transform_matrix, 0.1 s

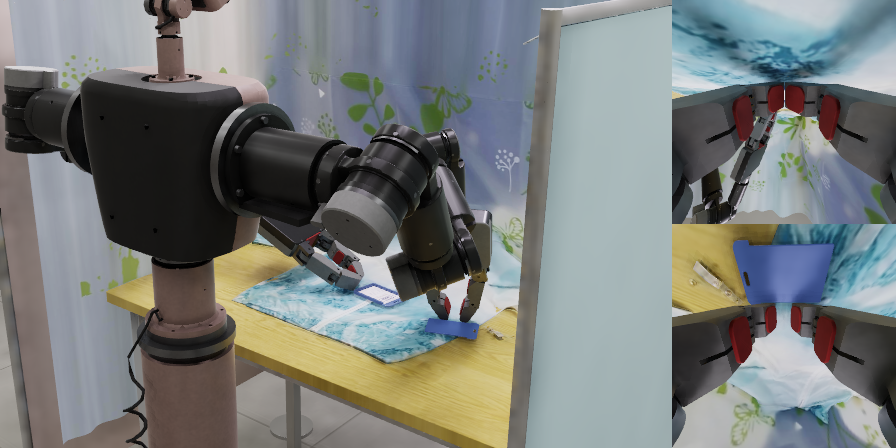R 532 -210 18, 33 12 -94, -36 93 -1, 26. L 535 37 19, 15 -85 -50, 98 18 -1, 3. Camera -843 -989 752, 74 59 -33, 62 -78 0
right matrix: -0.871 -0.361 0.332 0.532 -0.340 0.932 0.123 -0.210 -0.354 -0.006 -0.935 0.018; gripper: 0.026
left matrix: -0.094 0.984 0.153 0.535 0.488 0.180 -0.854 0.037 -0.868 -0.006 -0.496 0.019; gripper: 0.003

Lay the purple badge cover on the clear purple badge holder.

right matrix: -0.875 -0.357 0.329 0.527 -0.336 0.934 0.119 -0.212 -0.349 -0.006 -0.937 0.017
left matrix: -0.097 0.984 0.152 0.534 0.495 0.180 -0.850 0.038 -0.864 -0.007 -0.504 0.017
